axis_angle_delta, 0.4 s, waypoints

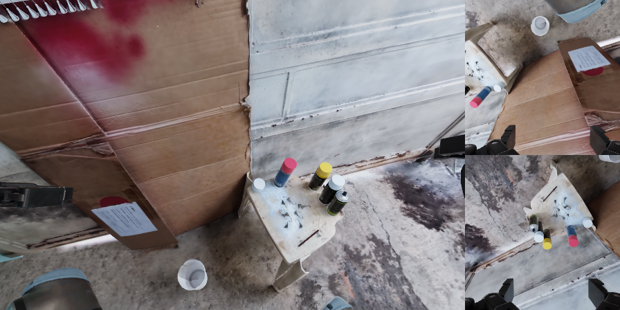R 401 -387 1279, 44 1 -90, 14 99 8, 88. L 261 363 1301, 46 1 -89, -1 100 0, 88. Camera 121 -12 1663, 56 11 -82, 11 -99 -6

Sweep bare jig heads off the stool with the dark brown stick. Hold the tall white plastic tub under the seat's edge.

right position: 8.8 -2.6 -13.3; rotation: 0.45 0.22 -0.87 32.7
